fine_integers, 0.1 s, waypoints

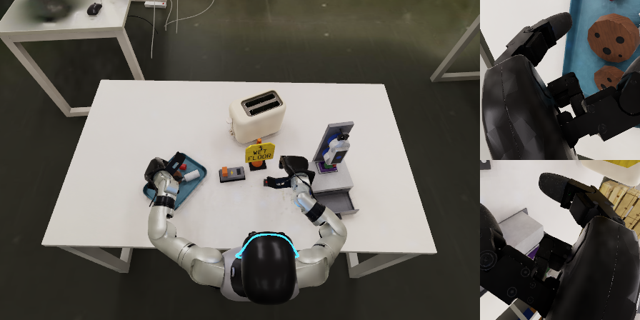R 360 -109 99, 8 12 -99, 97 21 11, 55, tips 2 51 133, 0 117 129, -40 45 61. L 385 311 79, 36 -46 -82, -72 -69 7, 76, tips -8 -40 132, -10 -129 135, -41 -42 56. Camera -120 48 1046, 50 1 -87, 1 -100 0
36027,-10926,9855,-19556,-24324,-2346,5491,185,5105,13322,-43,11717,12891,-4021,4453,6094,38454,31148,7918,25301,-10474,7580,7552,-846,-4021,13201,-967,-12905,13499,-4084,-4185,5575

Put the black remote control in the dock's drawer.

36906,-9904,7269,-20648,-22510,-2515,5094,175,5052,13324,-50,11749,12893,-4021,4453,6088,38425,31144,7946,25309,-10518,7571,7957,-827,-4114,13212,-944,-12803,13509,-4084,-4186,5571
